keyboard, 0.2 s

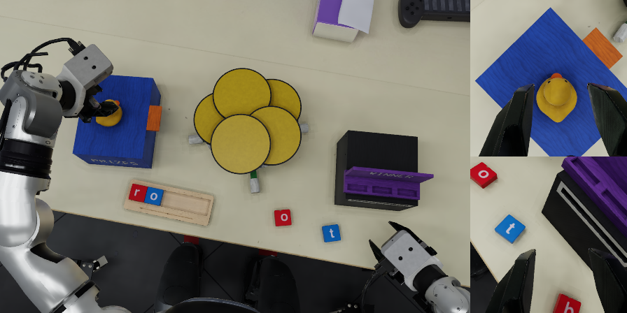R 262 746 39, -35 68 65, 71 -26 65, 43. L -229 689 274, 34 89 31, 67 0 -74, 44. Camera 846, 0 97 24, 100 0 0

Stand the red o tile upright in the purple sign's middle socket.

R> a23 f14 w9 k2 q1 j4
